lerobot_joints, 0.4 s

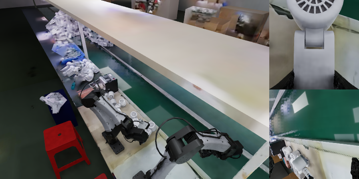R joints -24 108 83 -67 -53 1, 371 -194 150, 30 75 -59, -28 -53 -80, 94. L joints -64 59 21 -30 -41 -72, 183 62 60, 71 3 -71, 20 -97 16, 41. Camera -238 -383 931, 47 63 -61, 80 -60 0
{"right_j1.pos": -23.5, "right_j2.pos": 108.4, "right_j3.pos": 82.9, "right_j4.pos": -66.6, "right_j5.pos": -53.5, "right_j6.pos": 0.8, "right_grip.pos": 100, "left_j1.pos": -64.1, "left_j2.pos": 59.3, "left_j3.pos": 21.2, "left_j4.pos": -30.0, "left_j5.pos": -40.9, "left_j6.pos": -71.5, "left_grip.pos": 43}

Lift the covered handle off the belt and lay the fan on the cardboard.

{"right_j1.pos": -23.2, "right_j2.pos": 108.4, "right_j3.pos": 83.3, "right_j4.pos": -66.9, "right_j5.pos": -54.5, "right_j6.pos": 0.7, "right_grip.pos": 99, "left_j1.pos": -65.5, "left_j2.pos": 61.1, "left_j3.pos": 19.1, "left_j4.pos": -30.1, "left_j5.pos": -42.2, "left_j6.pos": -72.5, "left_grip.pos": 0}
